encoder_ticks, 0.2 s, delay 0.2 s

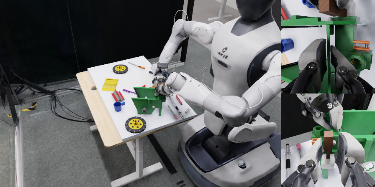R joints -96 -9 42 -92 -57 -27 -63, 315 -257 132, 48 87 10, 87 -48 -1, 19. L joints 31 -87 -5 -84 70 -34 -33, 355 -210 121, 11 -65 -75, -76 44 -48, 4. Camera 880 695 971, -32 -71 -63, -91 41 0
959,1943,2521,1004,1395,1743,1328,19,2396,1059,1986,1096,2839,1657,1675,4

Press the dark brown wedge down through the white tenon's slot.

957,1962,2522,984,1409,1746,1331,0,2395,1059,1986,1096,2839,1657,1674,0
